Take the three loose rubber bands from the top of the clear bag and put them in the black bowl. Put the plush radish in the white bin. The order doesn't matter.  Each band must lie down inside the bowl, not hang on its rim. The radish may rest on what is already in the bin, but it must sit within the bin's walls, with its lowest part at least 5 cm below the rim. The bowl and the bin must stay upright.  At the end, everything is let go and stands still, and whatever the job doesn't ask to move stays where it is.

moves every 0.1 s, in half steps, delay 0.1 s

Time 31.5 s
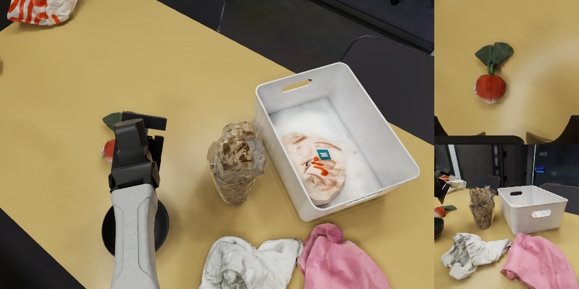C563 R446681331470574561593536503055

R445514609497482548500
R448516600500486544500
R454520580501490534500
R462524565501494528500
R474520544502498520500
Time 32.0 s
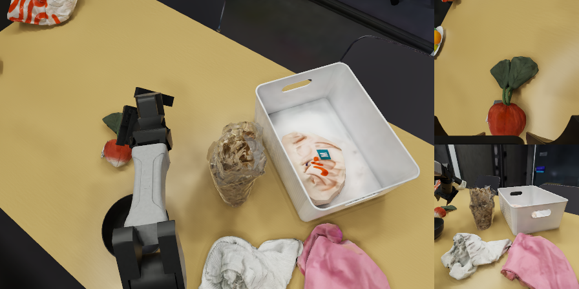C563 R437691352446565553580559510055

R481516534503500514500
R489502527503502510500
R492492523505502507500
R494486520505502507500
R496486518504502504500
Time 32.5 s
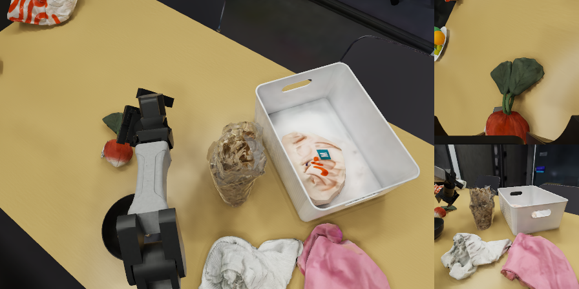C563 R435694354443563553578562511055

R496488516504502504500
R497490514
R499496510
R499502506
R502504502
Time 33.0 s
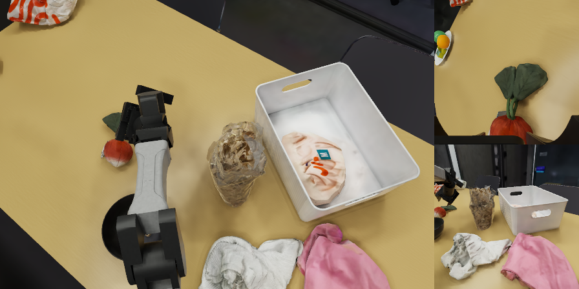C563 R434692356442561554577563511055

hold
hold
hold
R493514511
R482530522
R469548535500502500500
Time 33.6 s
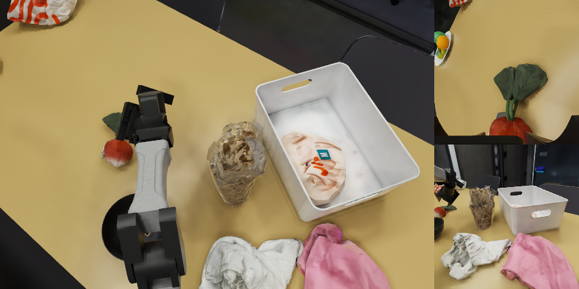C563 R434694358442560555576564511055

R460560538
R452560538
R448554537
R457536532
R469524527
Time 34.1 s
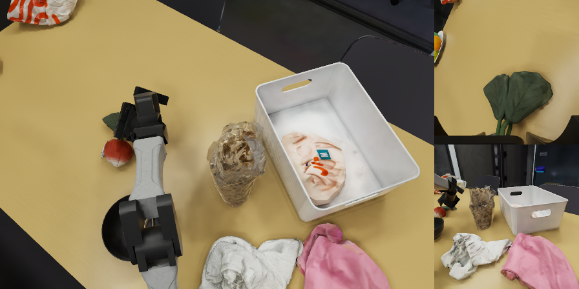C563 R426706365441560554575565511055

R486512517
R495506508500504496500
R498504500498504496500
R498506500
R498506500
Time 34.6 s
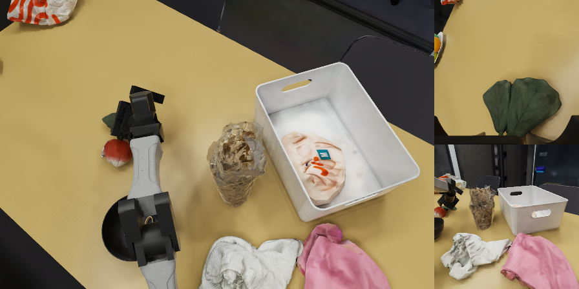C563 R425707367441559555575565511055

R498504500
R498504498
R496506496
R497506494
R498506496
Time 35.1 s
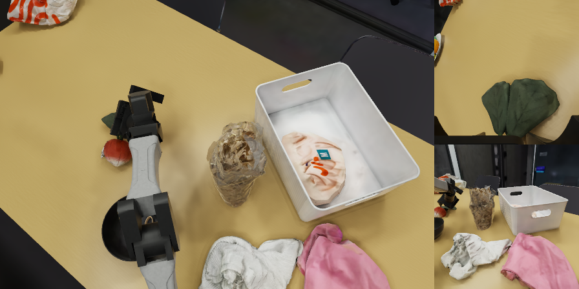C563 R424707368442560556576564510055

R500504496
R502504498
hold
hold
R502502500500500500460
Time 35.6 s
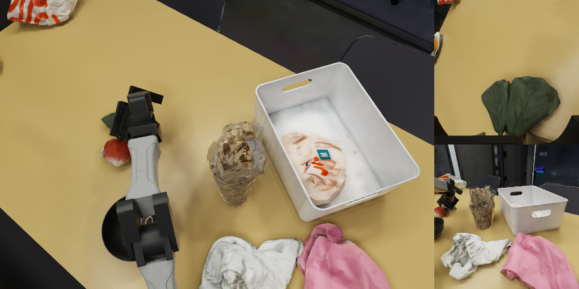C563 R424707367443561555577563510055

R502502500500500500460
R502502500500500500466
R502502500500500500488
R502502500500500500493
R502502500500500500493
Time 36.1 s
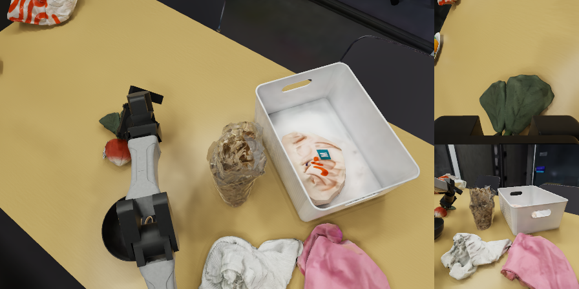C563 R424707367443561555576564509015

R500502498500500498493
hold
R507478487
R517454473
R529416452
R536380437
R553340433508502497490
R564308438516504498490
R576298439520506496490
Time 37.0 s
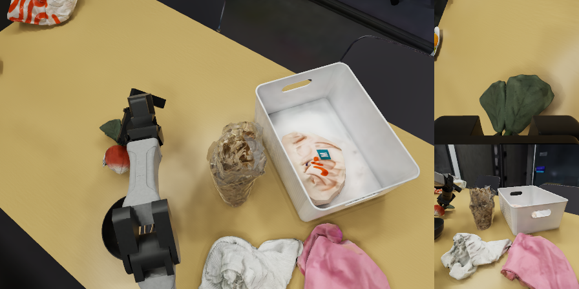C563 R429698357444565552578563506014

R582304441521508492490
R594328441519510488490
R604352438516512483490
R620374443514518479490
R631384450516522475490
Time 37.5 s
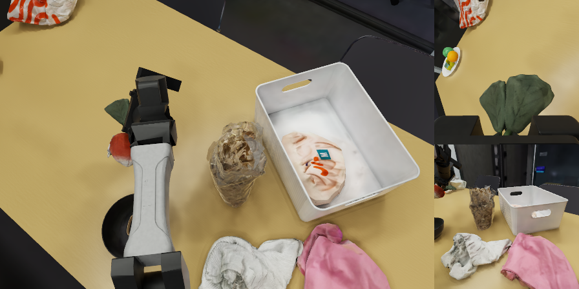C563 R446664349452560564581557508014

R642392461519524472490
R651390470523526468490
R659394475525528464490
R663398473524530460490
R666412470520532458490
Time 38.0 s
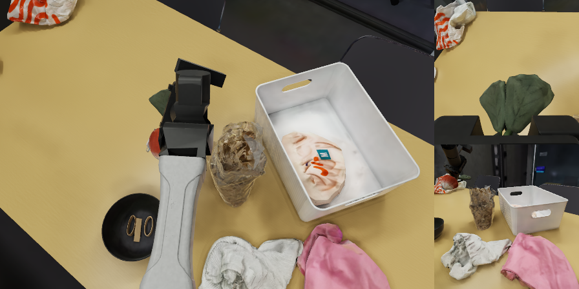C563 R476651345475561575591542496014

R666420468516532457490
R668434464512534457490
R670442462510536457490
R670450462508536457490
R668454462508536455490
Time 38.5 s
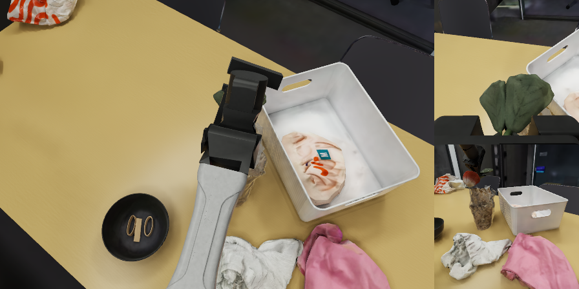C563 R514646341512561578594518472014

R668460466506538454490
R669468472506538454490
R671486474502538458490
R673508476498538460490
R667542476489538467490
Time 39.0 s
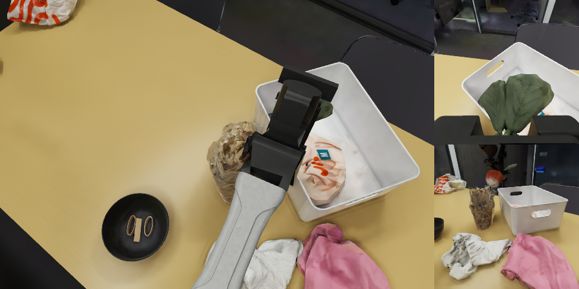C563 R544645334541556572587498451014

R659560473485536470490
R637582473478530480490
R619594471475526486490
R587598472472518495490
R563592476474514502490
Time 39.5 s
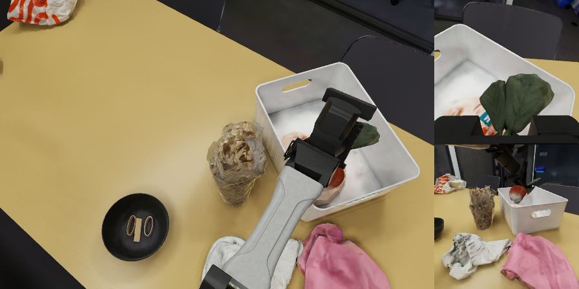C563 R571665328560562550574479436014

R538568483480508504490
R521550486483504506490
R511530489489502507490
R509520491491502505490
R507508493
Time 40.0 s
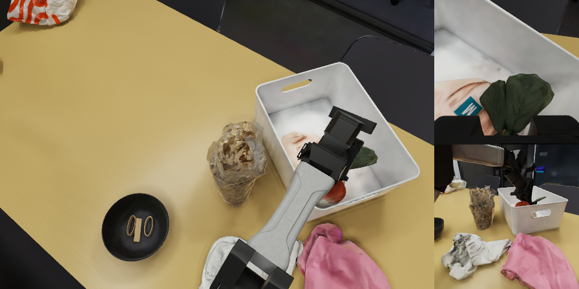C563 R577683325559572537573474436014

R503504494
R499502494
R499502494
R499500494
R499500494
R498500496
hold
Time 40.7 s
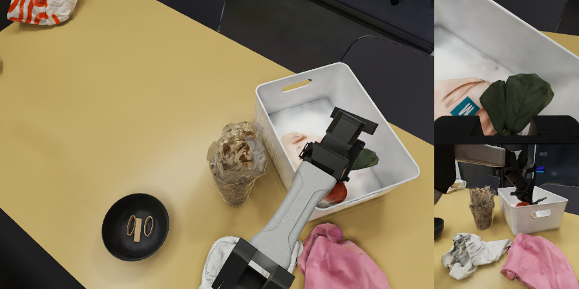C563 R578683325559573536572473436014

hold
hold
hold
hold
R500500500500498500540
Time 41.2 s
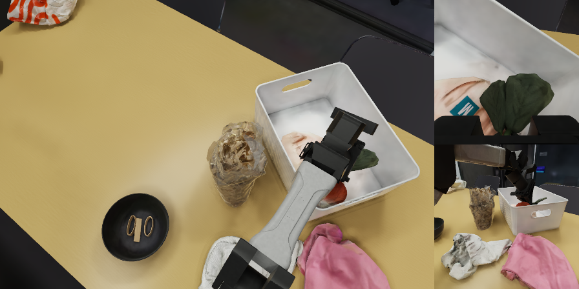C563 R578683324558573535572473436014

R500500500500498500540
R500500502502498500534
R502498504502500500513
R504498504
R504498504
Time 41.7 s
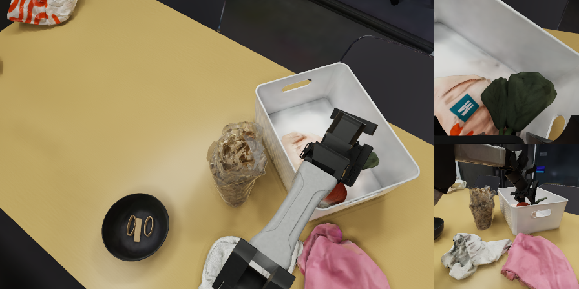C563 R577684324557574535573473437055

R504494504
R502492504
R502492502
R500496500
R489474493
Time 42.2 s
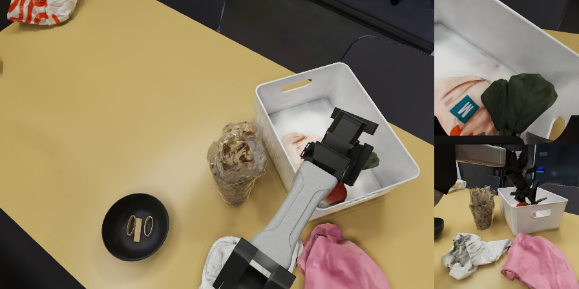C563 R578684324557574535573473437055

R479450486502500498500
R460412474504500496500
R445374467509500493500
R438346460513502489500
R432344457515502487500
R436378460513502489500
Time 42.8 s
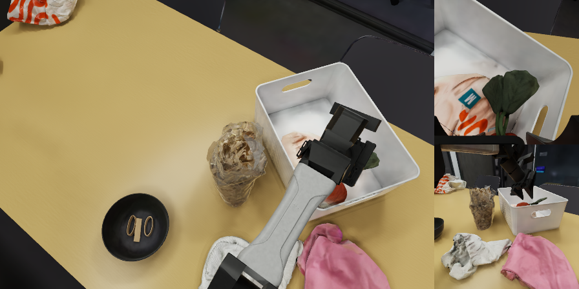C563 R572669320559572538573474437055

R442416458507502495500
R455452462500504498500
R463468468498504498500
R472482473
R478486478
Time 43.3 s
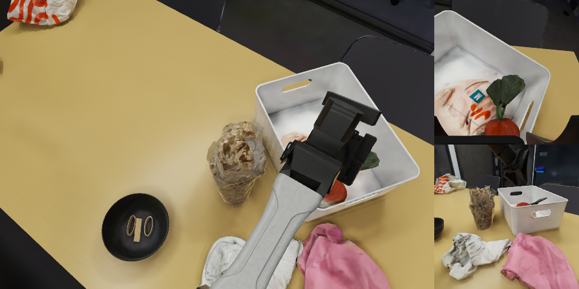C563 R565654316562567542572474435055

R484484482
R485484485
R485484485
R487484487
R491488493
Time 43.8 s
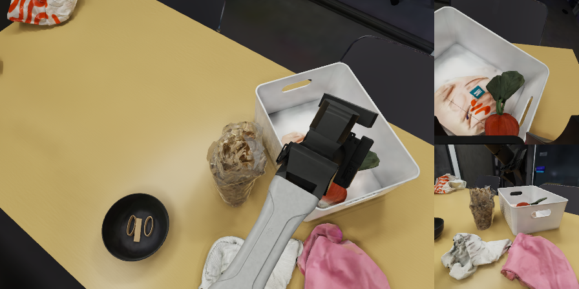C563 R563652314562566541571474435055

R496494498
hold
R502508502
R502508502
R500508502
R502508502
R502508502
R502506502
R502506502
R502506502
R502506502
R502506502
R502506502
R502506502
R500506502
R500504502
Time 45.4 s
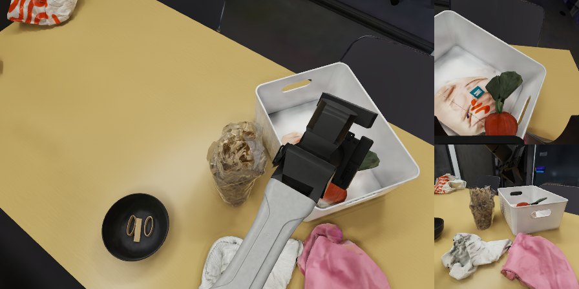C563 R562651314563566541571473434055

hold
hold
hold
hold
hold
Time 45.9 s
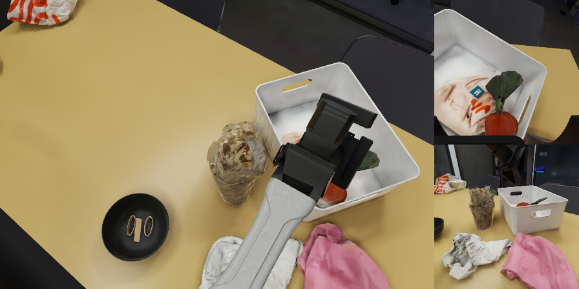C563 R562652314563566541571473434055

hold
hold
hold
hold
hold
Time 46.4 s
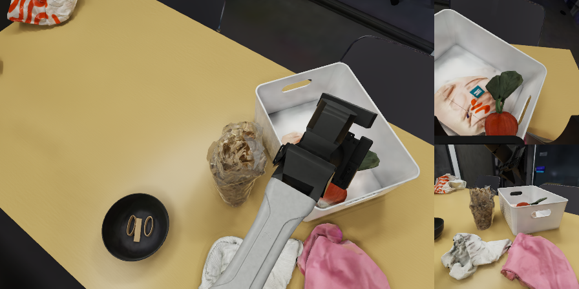C563 R562652314563566541571473434055

hold
hold
hold
hold
hold
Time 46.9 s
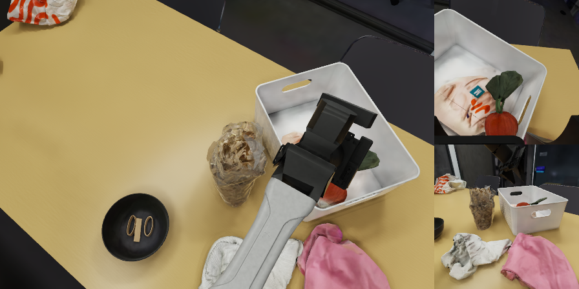C563 R562652314563566541571473434055

done
